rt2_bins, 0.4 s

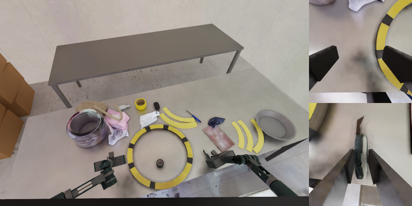R 451 -378 39, 34 15 -93, 41 -91 0, 22. L 405 238 140, 36 10 -93, 26 -97 -1, 76. Base. Camera 109 -1 1034, 64 0 -77, -1 -100 0

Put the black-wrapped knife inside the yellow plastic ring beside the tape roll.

0 127 158 178 129 130 169 255 128 128 128 128 128 128 13 128 128 128
